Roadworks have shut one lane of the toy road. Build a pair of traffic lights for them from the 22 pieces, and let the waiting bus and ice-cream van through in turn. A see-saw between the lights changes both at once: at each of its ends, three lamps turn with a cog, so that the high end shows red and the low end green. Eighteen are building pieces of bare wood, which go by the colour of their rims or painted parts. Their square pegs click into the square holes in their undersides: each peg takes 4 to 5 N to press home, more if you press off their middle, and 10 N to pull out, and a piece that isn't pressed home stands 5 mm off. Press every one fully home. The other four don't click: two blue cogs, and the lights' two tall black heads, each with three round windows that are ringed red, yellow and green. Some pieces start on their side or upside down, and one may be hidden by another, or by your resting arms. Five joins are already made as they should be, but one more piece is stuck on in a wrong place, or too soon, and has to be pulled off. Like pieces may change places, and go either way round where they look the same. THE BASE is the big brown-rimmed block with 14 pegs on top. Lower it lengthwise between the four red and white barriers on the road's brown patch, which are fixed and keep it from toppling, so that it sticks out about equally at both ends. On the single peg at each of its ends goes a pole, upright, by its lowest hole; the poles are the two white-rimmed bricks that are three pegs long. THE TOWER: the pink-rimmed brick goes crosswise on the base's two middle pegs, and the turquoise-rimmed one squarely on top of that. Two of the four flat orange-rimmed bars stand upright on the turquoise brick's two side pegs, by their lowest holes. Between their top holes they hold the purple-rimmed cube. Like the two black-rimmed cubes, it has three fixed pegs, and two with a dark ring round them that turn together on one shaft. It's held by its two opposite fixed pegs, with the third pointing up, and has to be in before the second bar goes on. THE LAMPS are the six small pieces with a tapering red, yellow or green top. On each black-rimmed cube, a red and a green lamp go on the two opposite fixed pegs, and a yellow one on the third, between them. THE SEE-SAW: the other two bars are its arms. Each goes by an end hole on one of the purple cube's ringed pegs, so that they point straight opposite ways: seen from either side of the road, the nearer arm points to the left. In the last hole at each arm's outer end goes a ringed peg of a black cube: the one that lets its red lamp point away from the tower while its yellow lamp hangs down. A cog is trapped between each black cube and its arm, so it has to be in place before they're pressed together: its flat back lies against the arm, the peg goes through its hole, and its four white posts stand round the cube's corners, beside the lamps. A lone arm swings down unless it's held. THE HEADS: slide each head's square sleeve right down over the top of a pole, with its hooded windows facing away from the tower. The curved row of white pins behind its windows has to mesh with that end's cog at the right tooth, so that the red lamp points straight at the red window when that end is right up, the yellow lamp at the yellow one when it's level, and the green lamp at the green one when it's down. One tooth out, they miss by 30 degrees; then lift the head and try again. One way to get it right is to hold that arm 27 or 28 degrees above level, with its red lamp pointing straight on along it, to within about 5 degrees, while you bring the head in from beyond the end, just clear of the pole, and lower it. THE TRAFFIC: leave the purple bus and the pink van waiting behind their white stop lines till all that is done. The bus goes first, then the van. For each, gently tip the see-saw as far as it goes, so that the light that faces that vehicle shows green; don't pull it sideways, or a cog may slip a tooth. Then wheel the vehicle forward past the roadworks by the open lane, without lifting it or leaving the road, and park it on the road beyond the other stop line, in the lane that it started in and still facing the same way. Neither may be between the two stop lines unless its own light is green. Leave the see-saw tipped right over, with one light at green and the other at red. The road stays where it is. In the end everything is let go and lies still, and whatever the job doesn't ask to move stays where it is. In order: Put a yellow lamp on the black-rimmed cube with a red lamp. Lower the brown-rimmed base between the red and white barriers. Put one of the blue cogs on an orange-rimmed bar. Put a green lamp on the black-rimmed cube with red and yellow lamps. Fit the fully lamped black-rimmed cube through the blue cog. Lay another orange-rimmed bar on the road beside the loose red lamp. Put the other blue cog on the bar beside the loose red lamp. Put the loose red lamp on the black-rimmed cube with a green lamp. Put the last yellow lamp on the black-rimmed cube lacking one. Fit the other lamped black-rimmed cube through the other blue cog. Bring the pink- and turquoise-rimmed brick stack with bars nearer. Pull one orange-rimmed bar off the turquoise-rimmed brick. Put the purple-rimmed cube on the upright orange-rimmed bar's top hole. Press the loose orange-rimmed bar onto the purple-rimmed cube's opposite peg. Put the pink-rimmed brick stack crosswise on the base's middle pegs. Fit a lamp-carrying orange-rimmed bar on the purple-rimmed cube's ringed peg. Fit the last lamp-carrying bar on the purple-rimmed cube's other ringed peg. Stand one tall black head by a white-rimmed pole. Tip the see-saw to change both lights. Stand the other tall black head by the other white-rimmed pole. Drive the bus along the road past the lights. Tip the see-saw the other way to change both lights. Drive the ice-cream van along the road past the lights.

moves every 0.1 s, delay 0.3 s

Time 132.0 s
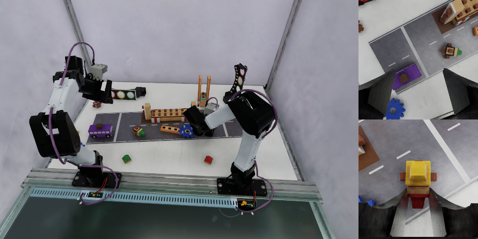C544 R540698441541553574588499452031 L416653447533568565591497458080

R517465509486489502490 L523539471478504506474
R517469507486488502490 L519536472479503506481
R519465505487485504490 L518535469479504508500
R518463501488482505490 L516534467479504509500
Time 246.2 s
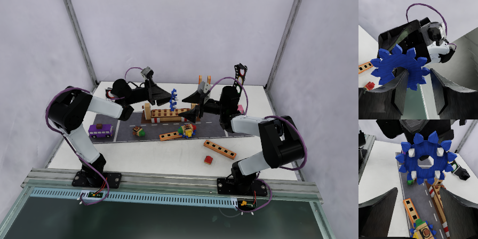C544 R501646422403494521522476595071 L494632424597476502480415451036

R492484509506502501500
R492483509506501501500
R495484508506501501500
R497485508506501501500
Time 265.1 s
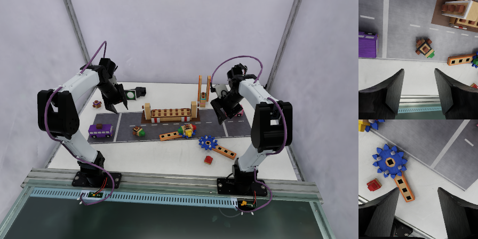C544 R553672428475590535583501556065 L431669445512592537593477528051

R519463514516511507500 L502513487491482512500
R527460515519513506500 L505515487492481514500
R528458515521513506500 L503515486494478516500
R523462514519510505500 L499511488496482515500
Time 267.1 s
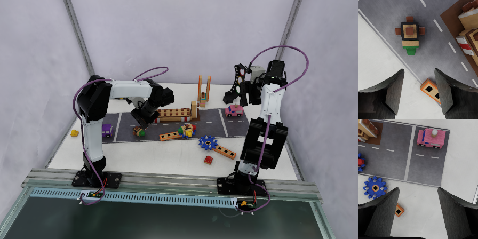C544 R576652434484566573598502520065 L457687437455583533556497583051

R503491502504500499500 L478507496500502512500
R502493501503500499500 L478505494499502513500
R501496501 L477504494499502513500
R500497501 L477504493499502513500
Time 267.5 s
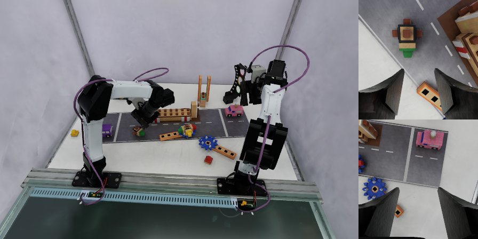C544 R577650434485565575598501519065 L457688438455582535554494584051

R500497501 L477503493499502513500
R501497501 L477503493499502513500
R501498501 L477503492499502513500
R500498501 L477503492498502513500
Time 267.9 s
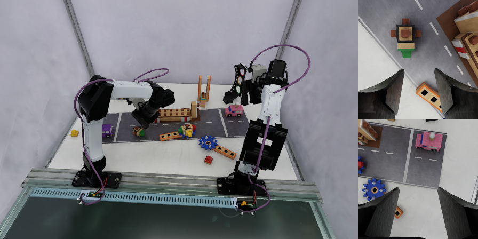C544 R577650434485564576598501519065 L458689439455582536554493584051

R500498501 L477503492498502513500
R500498500 L477502492498502513500
R500498500 L477502492498502513500
R500498500 L477502492498502513500
L477502492498502513500
L477502492498502513500
L478502492498502512500
L483501494498501510500
L489499496499501506500
L494499498500501504500
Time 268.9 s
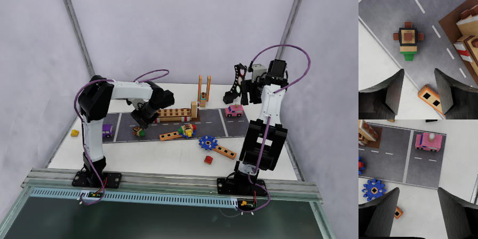C544 R577650434485563576598501519065 L455689438452580536555496584051

L496498498
L496498498
L496498498
L496499498
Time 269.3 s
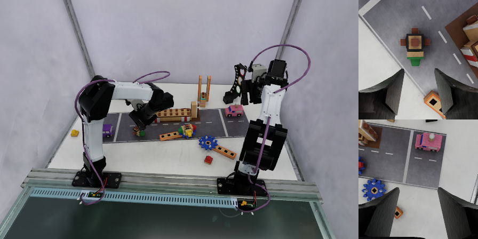C544 R577649434485563576598501519065 L453690438448578535555499583051

L496499498
L496499498
L496499498
L496499498
L497499498
L498499498
L499499499
hold
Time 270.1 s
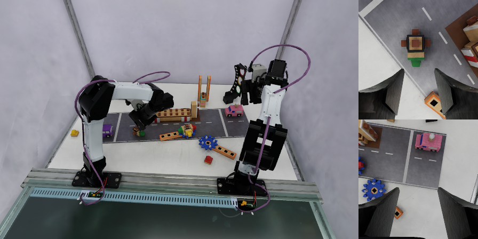C544 R577649434485563576598501519065 L452690437447577536556500583051

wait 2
L498502500
L498505500
L496511500
L496516503
L496520505501499498500
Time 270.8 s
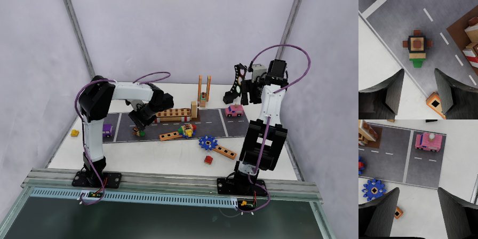C544 R577649434485563576598501519065 L451690437446576535556501583051

L498519508501500497500
L500514509501500496500
L499513510501500497500
L499513510
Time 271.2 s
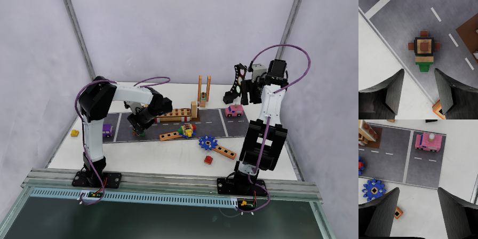C544 R577649434485563576598501519065 L449694435445576534556503583051

L499512509
L499512508
L499511508
L499511508
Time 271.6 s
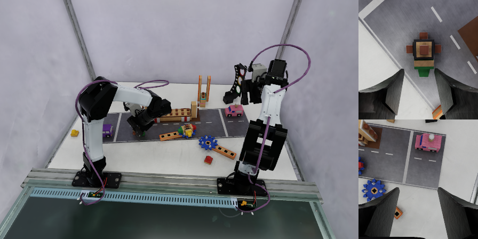C544 R577649435485563576598500519065 L449697436446576535556502583051

L499510508
L499509508
L499506508
L499504507
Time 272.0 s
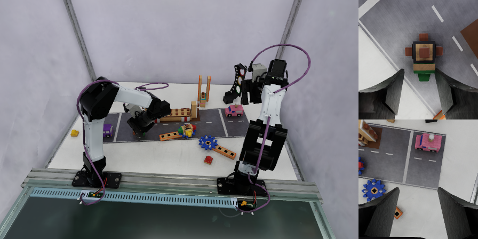C544 R577649435485563576598500519065 L448701436446577535556502583051

L499503506
L499502506
L499502506
L499502506
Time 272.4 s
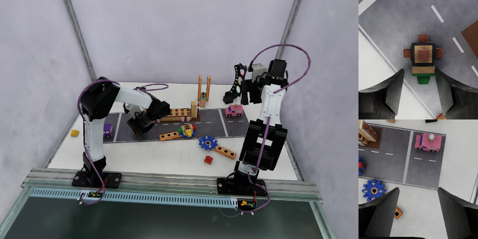C544 R577649435485563576598500519065 L448702437446577535556501583051

L499502506
L499502506
L499502506
L500502505
L501501503
hold
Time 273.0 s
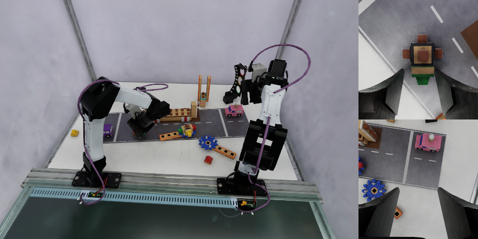C544 R577649435485563576598500519065 L448702437446577535556501583051

hold
hold
hold
hold
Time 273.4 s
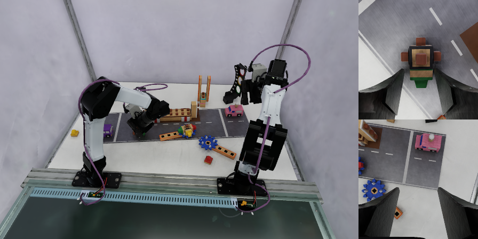C544 R577649435485563576598500519065 L447703438446577535556501583051

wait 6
L501499501500500499460
L501499501500500499460
L501499501500500499461
L501499500500499499470
L501499500500499499470
L501499500500499499470
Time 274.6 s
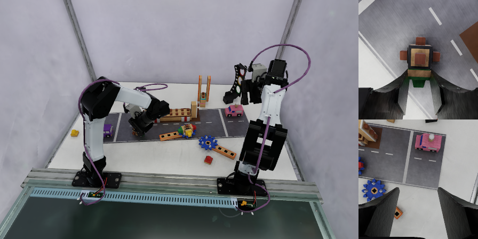C544 R577649435485563576598500519065 L447703438447577535556501583031

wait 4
R494505500498498500500 L501495500
R488509500496496500500 L501490500
R477518498492493500500 L501482501
R467526496488490500500 L500475500499500499490
R470529495486491500500 L499474499
R471534491484491499500 L495472499496502496490
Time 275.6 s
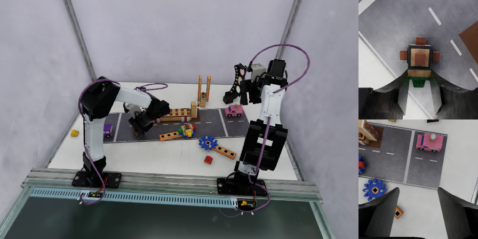C544 R575649434483564575598501521065 L448702439446577535556501583031

R471537488482492498500 L492471498493504494490
R471536487483491497500 L491473499491505493490
R469539482482491496489 L490473499489508491490
R471541479481491494489 L491474498487511489490
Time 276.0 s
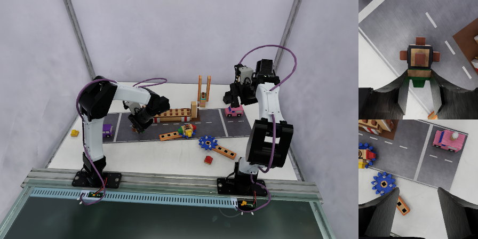C544 R565654434474570567594502534065 L447697439447578534556502583031

R475539478482492494492 L492478497488511490490
R476541474481491493500 L492475499489514488490
R477542471481490491500 L493474499490517486490
R480538472483491491500 L494476499492516487490
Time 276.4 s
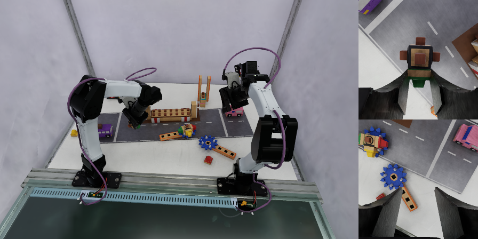C544 R555659432469577556590504544055 L443692441453583529558505581031

R480538469482490489500 L493473501494518486490
R482538466482490488500 L494471502496520485490
R488534470484492489500 L497476501497518487490
R489535465484490487500 L494473503500520486490
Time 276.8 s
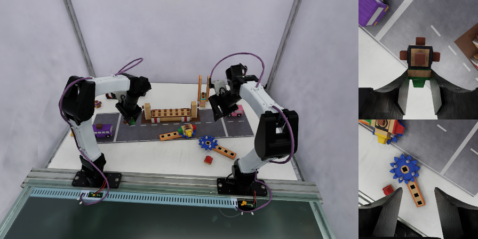C544 R545666426467585541583505556054 L438686441464590523566507575031

R491535462484489485500 L494471503503523485490
R488536456484485482500 L489468505505526485490
R490537452483484480500 L487466507509528485490
R497534453485485478500 L489467508512530487490
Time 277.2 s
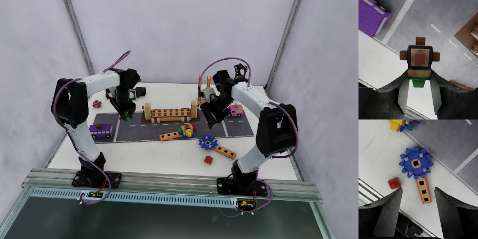C544 R538673419470592527575505566054 L433680442478595522577503564031

R502531454486485477500 L491469510515531488490
R507530457488485477500 L491471510517531491490
R511529459490486478500 L490472511519530492490
R515530468492490481500 L491475510520530495490
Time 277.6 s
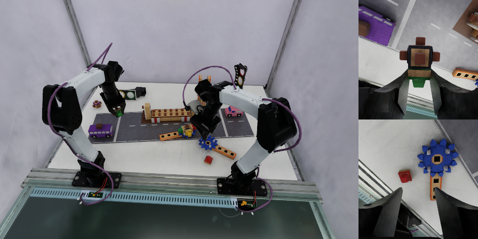C544 R530680408479597511560504580054 L426671442493596529587492548031

R516530475494494484500 L490477510521529496490
R517527484496498487500 L491480509522529499490
R514525490497500490500 L491480510523528500490
R512519494498501492500 L491480510524527503490
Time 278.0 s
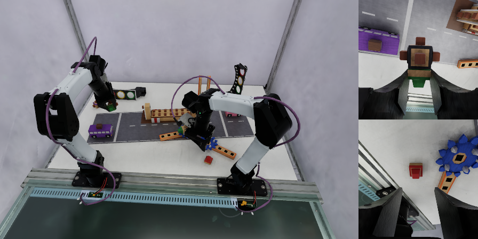C544 R528685398491600502547502588054 L419663444506591541595482527031

R510515495499501494500 L491478511525527504490
R511512494498501494500 L492479512525525506490
R511511493498501494500 L493480512524523506490
R511510493498500493500 L497483512521520505490
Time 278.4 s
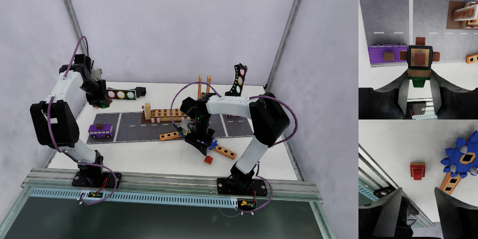C544 R529689397496600500545502589054 L414659444513585552598481507031

R511510493498500493500 L499484511519518505490
R512510493498500493500 L501485511517516504490
R511510492498500494500 L502486510516515504490
R511510492498500494500 L502486510515514504490
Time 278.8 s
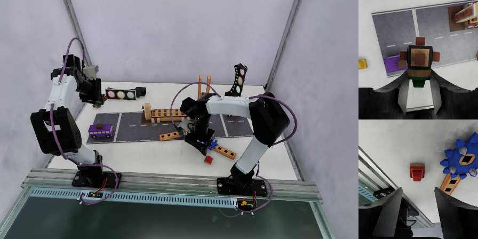C544 R529690397496600501546501589054 L408654445517575563598488487031

R511510492498500494500 L503488510514512503490
R511510492498500494500 L503489509513511502490
R512510492498500494500 L503489509513511502490
R510509493498501494500 L504489509512509501490
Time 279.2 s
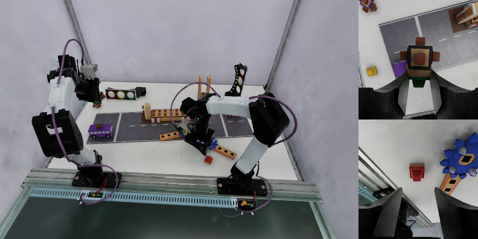C544 R529690397496600501546501589054 L406652445519571568597495478031

R507505496498501496500 L506490509511508500490
R504503498499501497500 L507492508509507500490
R504503498499500497500 L507493508508506499490
R504503498 L507494508508506499490
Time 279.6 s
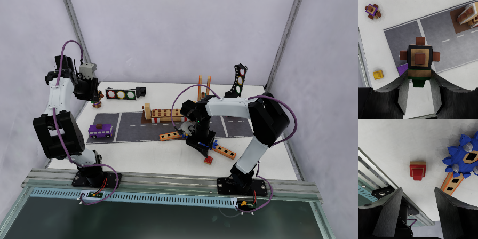C544 R531692396499600500546501589054 L404651445520568570596499474031

R504503498 L507494508508505498490
R504503498 L507494508508505498490
R504503498 L507493508507505498490
R504502498 L507492508508505498490
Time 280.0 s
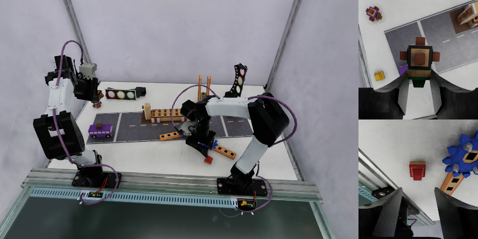C544 R531692396499600500546500589054 L405650446521568571596500472031

R503502497 L507492508508505498490
R502501498 L507492508507505499490
R502501498 L507493508507505499490
R502500499 L507493508507505499490
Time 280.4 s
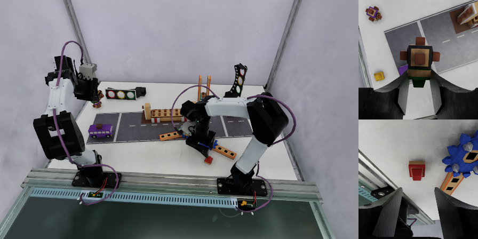C544 R531692396501600500546500589054 L405651446521567571596499472031

R502500498 L507493508507505499490
R502500498 L507493508507505499490
L507493508507505499490
L507493507507505499490
L506495505506504499490
L504496503504503499490
L503498502
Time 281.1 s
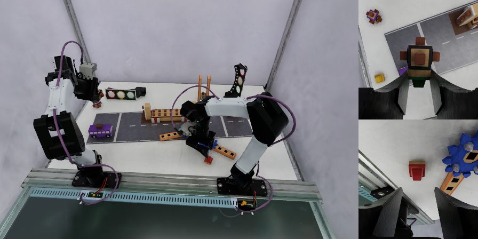C544 R531692396501600500546500589054 L405650446522566572596500471031

L502499502
L501499502
hold
hold
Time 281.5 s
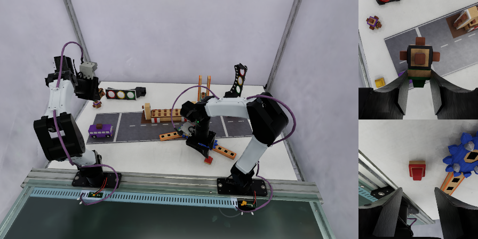C544 R532692395501600500546500589054 L406649447524563574595500469031

hold
R500503499
R501507499
R501515498
R499521500
R496518502
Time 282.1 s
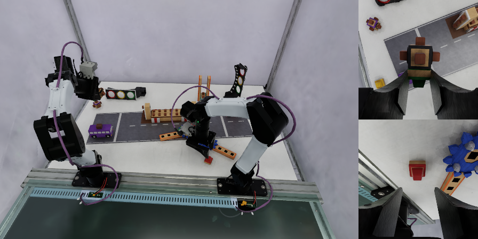C544 R532692395501600499546500589054 L406649447525562574595500468031

R493517505
R492515506502500503500
R493516506502500502500
R494512505
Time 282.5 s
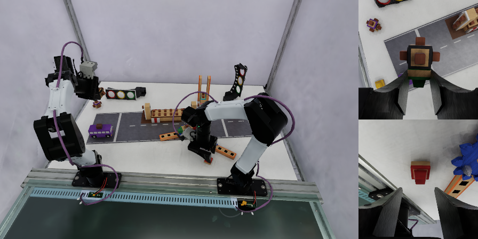C544 R534698393504600497546501589054 L406648448525562574595500468031

R494510505
R494509506502500503500
R495511505502501502500
R495511505
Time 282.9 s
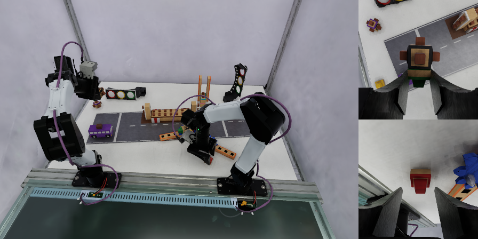C544 R534701393504600497546501589054 L406648448525562574595500468031

R495510505
R495509505
R495506505
R496505505
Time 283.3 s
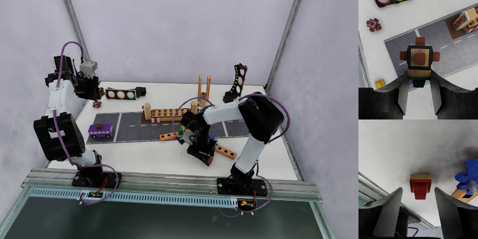C544 R533704393504600497546501589054 L406648448525562574595500468031

R496503504
R496503504
R497502504
R497502504
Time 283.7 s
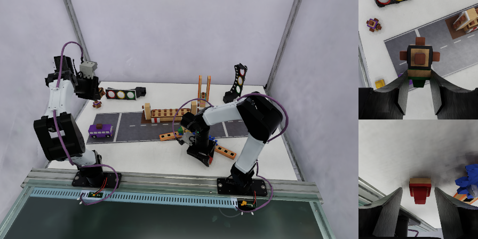C544 R533705393503600498546500589054 L406648448525562574595500468031

R497502503
R497502504
R497502503
R497502503
R497502504
R497502504
R497502503
R497502504
R497502504
R497502504
R497502503
R497502504
R497502503
R497501503
R498501503
R498501502
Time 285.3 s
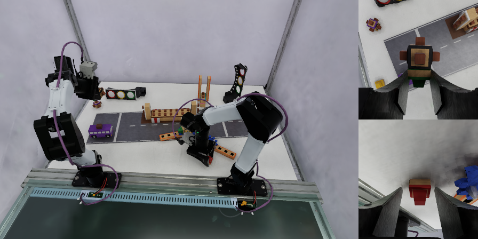C544 R533705394503600498546500589054 L406649448525562574595500468031

R498501503
R498501503
R498501502
R496502504
R495502506502499501500
R495502506
R495501506
R496500503
R498499502500500501500
R498499501
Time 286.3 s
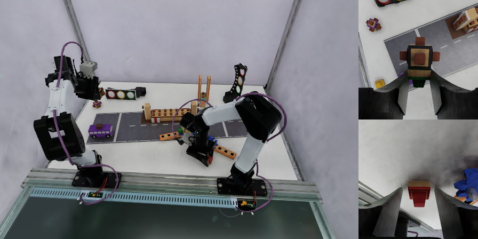C544 R533706394503600498546500589054 L406649448525562574595500468031

hold
R498499501
R498499501
R498499501
R498499502
R498499502
R498499502
R498499502
R498499502
R498499501
R498499501
R498499501
R498499502
R498499502
R498499502
R498499501
R498499501
R498499501
R498499501
R498499501
R499499501
R499499502
R499499502
R498499501
R498499501500500500460
R499499501500500500460
R499499501500500500460
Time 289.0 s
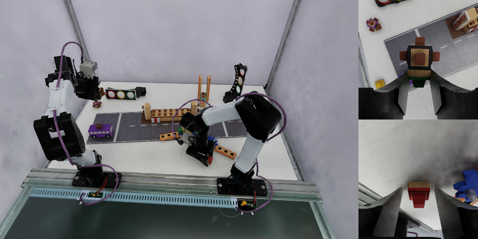C544 R532706394503600499546500589054 L406649448525562574595500468031

R499499501501500500471
R499499501501500500471
R499499501501500500470
hold
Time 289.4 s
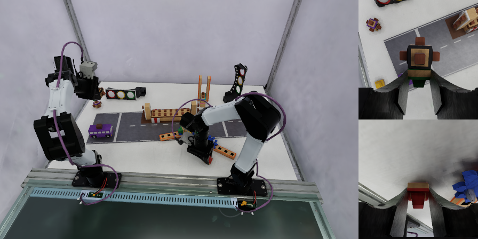C544 R532706394503600499546500589031 L406649448525562574595500468031

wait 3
R499495501 L505503501500502500490
R499490501 L510505502500505500490
R498479501500500501490 L522511505500512500490
R499469500500500501490 L532514508501518500490
R494463501499500505490 L543517509502523499490
R490461501499500509490 L547518509503525498490
R493472498497500507490 L536510507504519498490
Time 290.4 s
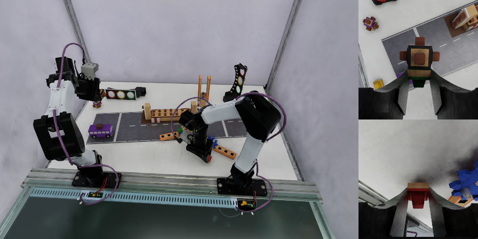C544 R531704396502600500546499589031 L408651448528563572593500464031

R487478500497499512490 L537508506505520498490
R481480503497498516490 L539508504506521498490
R482484504497498515490 L535507503505519498490
R475482509499497519490 L538510500504520498490
